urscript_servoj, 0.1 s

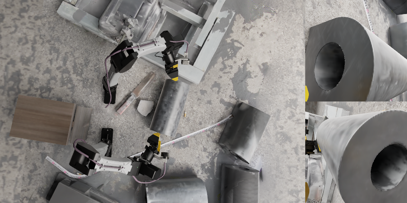R joints -17 82 41 -19 -63 13, 313 -114 148, 47 79 -39, 10 -49 -87, 94. L joints 31 117 90 -67 61 25, 394 246 155, 43 -76 -49, -7 -57 82, 94. Camera 276 -10 1188, -1 10 -100, 100 5 0
servoj([-0.2932, 1.4315, 0.7071, -0.3284, -1.0965, 0.2248]) # right
rq_move(0) # right
servoj([0.5491, 2.0399, 1.5636, -1.1741, 1.0651, 0.4341]) # left
rq_move(0) # left

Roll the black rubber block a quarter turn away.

servoj([-0.3069, 1.4854, 0.6664, -0.2104, -1.2016, 0.2857]) # right
servoj([0.5632, 2.0930, 1.5629, -1.2038, 1.1585, 0.4920]) # left
